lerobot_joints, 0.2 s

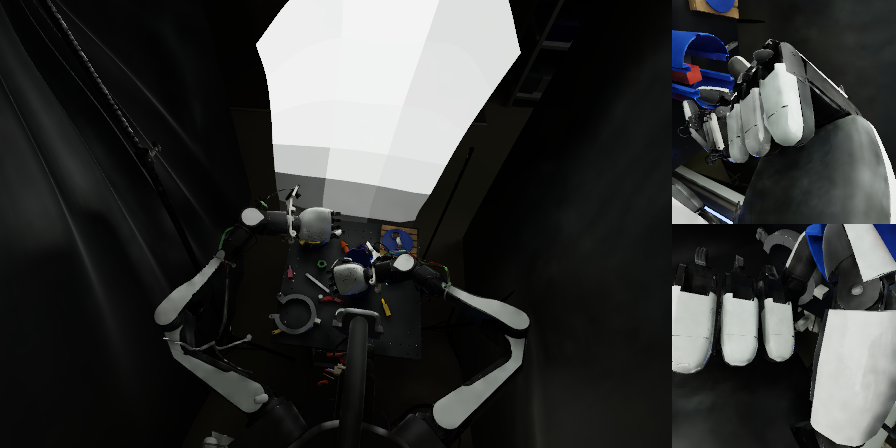R joints -11 -76 68 -114 45 -22, 421 34 110, 14 6 -99, 37 -93 0, 10, tips 40 89 65, 41 54 70, 22 74 4, 36 74 -10, 49 73 -28. L joints -10 -54 78 111 -58 0, 497 116 236, 27 -23 -94, 12 -96 27, 65, tips 23 -115 86, 21 -25 88, 23 -73 23, 40 -70 12, 57 -68 2. Camera -108 38 1168, 56 4 -83, 11 -99 3
{"right_j1.pos": -11.4, "right_j2.pos": -75.8, "right_j3.pos": 67.9, "right_j4.pos": -114.1, "right_j5.pos": 44.6, "right_j6.pos": -21.8, "right_grip.pos": 10, "right_thumb_x.pos": 39.6, "right_thumb_y.pos": 89.0, "right_thumb_z.pos": 64.9, "right_index_x.pos": 40.7, "right_index_y.pos": 53.9, "right_index_z.pos": 70.3, "right_middle_x.pos": 22.2, "right_middle_y.pos": 74.1, "right_middle_z.pos": 4.0, "right_ring_x.pos": 36.3, "right_ring_y.pos": 73.5, "right_ring_z.pos": -10.5, "right_little_x.pos": 48.7, "right_little_y.pos": 72.9, "right_little_z.pos": -27.9, "left_j1.pos": -9.7, "left_j2.pos": -54.2, "left_j3.pos": 77.8, "left_j4.pos": 111.2, "left_j5.pos": -58.5, "left_j6.pos": 0.2, "left_grip.pos": 69, "left_thumb_x.pos": 23.2, "left_thumb_y.pos": -115.2, "left_thumb_z.pos": 85.8, "left_index_x.pos": 21.1, "left_index_y.pos": -25.1, "left_index_z.pos": 88.5, "left_middle_x.pos": 23.3, "left_middle_y.pos": -72.7, "left_middle_z.pos": 22.8, "left_ring_x.pos": 39.5, "left_ring_y.pos": -70.1, "left_ring_z.pos": 12.5, "left_little_x.pos": 56.7, "left_little_y.pos": -67.6, "left_little_z.pos": 2.0}

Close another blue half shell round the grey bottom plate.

{"right_j1.pos": -12.2, "right_j2.pos": -76.7, "right_j3.pos": 69.3, "right_j4.pos": -113.2, "right_j5.pos": 44.6, "right_j6.pos": -23.3, "right_grip.pos": 0, "right_thumb_x.pos": 39.6, "right_thumb_y.pos": 89.6, "right_thumb_z.pos": 65.1, "right_index_x.pos": 40.7, "right_index_y.pos": 53.7, "right_index_z.pos": 70.4, "right_middle_x.pos": 22.2, "right_middle_y.pos": 74.1, "right_middle_z.pos": 4.0, "right_ring_x.pos": 36.3, "right_ring_y.pos": 73.5, "right_ring_z.pos": -10.5, "right_little_x.pos": 48.7, "right_little_y.pos": 72.9, "right_little_z.pos": -27.9, "left_j1.pos": -9.7, "left_j2.pos": -54.2, "left_j3.pos": 77.8, "left_j4.pos": 111.2, "left_j5.pos": -58.5, "left_j6.pos": 0.2, "left_grip.pos": 75, "left_thumb_x.pos": 23.2, "left_thumb_y.pos": -114.9, "left_thumb_z.pos": 85.8, "left_index_x.pos": 21.1, "left_index_y.pos": -25.5, "left_index_z.pos": 88.4, "left_middle_x.pos": 23.3, "left_middle_y.pos": -72.7, "left_middle_z.pos": 22.8, "left_ring_x.pos": 39.5, "left_ring_y.pos": -70.1, "left_ring_z.pos": 12.5, "left_little_x.pos": 56.7, "left_little_y.pos": -67.6, "left_little_z.pos": 2.0}
